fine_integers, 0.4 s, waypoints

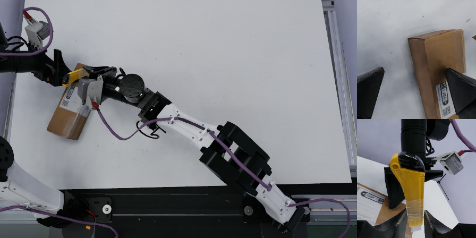R 389 264 144, 31 95 4, 78 -28 57, 22. L 423 353 70, 37 -58 -72, -48 -79 38, 95. Camera 144 0 749, 19 0 -98, 0 -100 0
38864,26380,14376,-11396,-15215,-18801,2218,42315,35339,7037,24559,-5109,7051,9459

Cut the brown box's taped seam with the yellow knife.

38938,26285,13986,-11376,-15179,-18873,1102,40660,35822,4600,25070,-4927,5867,9356
